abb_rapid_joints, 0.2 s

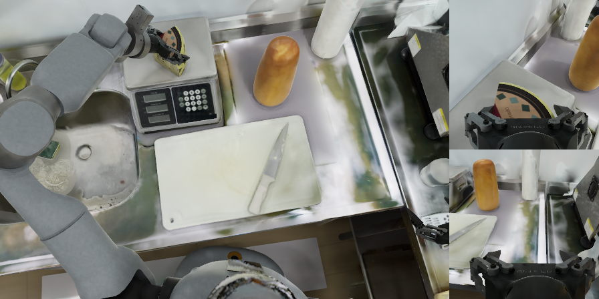R joints -142 47 112 122 55 -32 -48, 309 -450 477, 76 32 -57, 40 -92 0, 102. L joints 115 54 -46 -75 -113 20 29, 685 263 469, 50 -37 -78, -62 -79 -3, 101. Camera 87 41 1405, 30 4 -95, 13 -99 0
T_ROB_R: MoveAbsJ [-141.8,46.9,111.5,122.4,55.1,-32.1,-48.5], vmax, fine, tool0;
T_ROB_R: g_MoveTo 101.8;
T_ROB_L: MoveAbsJ [115.2,54.4,-46.0,-74.9,-112.6,20.2,29.2], vmax, fine, tool0;
T_ROB_L: g_MoveTo 100.9;

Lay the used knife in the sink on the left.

T_ROB_L: MoveAbsJ [113.0,53.9,-45.5,-75.6,-112.1,21.2,30.0], vmax, fine, tool0;
T_ROB_L: g_MoveTo 101.8;
